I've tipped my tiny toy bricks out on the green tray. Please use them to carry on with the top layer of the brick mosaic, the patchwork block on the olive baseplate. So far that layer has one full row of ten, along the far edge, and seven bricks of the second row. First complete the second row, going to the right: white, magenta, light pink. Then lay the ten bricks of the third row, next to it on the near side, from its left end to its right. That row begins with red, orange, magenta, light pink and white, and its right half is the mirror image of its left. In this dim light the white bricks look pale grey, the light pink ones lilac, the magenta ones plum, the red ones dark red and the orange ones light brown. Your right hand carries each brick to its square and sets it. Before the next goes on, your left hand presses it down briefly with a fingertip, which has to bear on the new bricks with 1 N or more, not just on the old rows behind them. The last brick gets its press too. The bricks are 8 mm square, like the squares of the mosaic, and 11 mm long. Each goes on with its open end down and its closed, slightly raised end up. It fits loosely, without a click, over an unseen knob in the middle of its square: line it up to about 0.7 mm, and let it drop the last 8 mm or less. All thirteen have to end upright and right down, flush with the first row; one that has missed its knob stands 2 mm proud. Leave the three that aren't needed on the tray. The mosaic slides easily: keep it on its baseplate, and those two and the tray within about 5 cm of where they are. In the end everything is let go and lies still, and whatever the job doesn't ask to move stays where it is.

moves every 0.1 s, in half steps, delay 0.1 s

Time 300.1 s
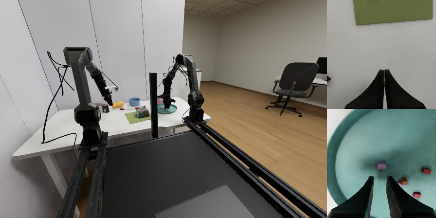C523 R512605496502600498424503565018 L407581457526596505540494409000

L488480509507502505500
L488480509507502505500
L487480508507502505500
L490482509508502503500
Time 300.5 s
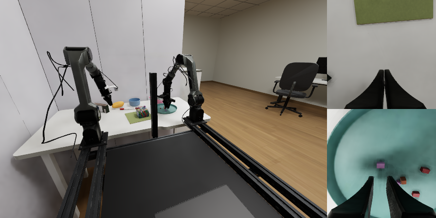C523 R512605497502600498424503565018 L406581457525597506540495409000

L493488508
L496492505
L499496504
hold
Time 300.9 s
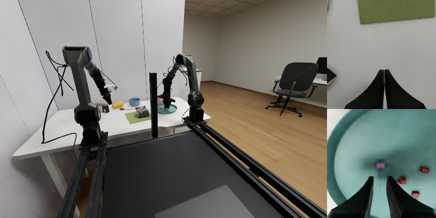C523 R512605497502600499424503565018 L405579458524597508540498408000

hold
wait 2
R493502491500498500506
R487504483500496500506
R484506479
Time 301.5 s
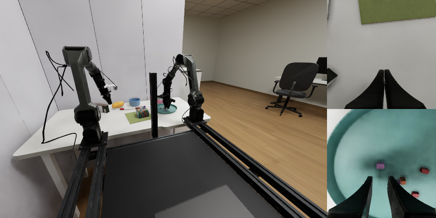C523 R512605497502600499424503565021 L405579458524597509540498408000

R488506481500498500500
R495510485
R499516491
R500520494
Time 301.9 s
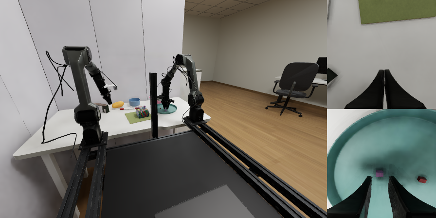C523 R509606494502600499422503562023 L405579458524597509540498408000

R503524492
R505524491
R506520489
R506516489
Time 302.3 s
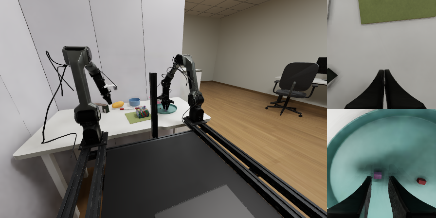C523 R509607495501600500422501562023 L405579458524597509540498408000

R505514491
R505514491
R505510493
R502506494
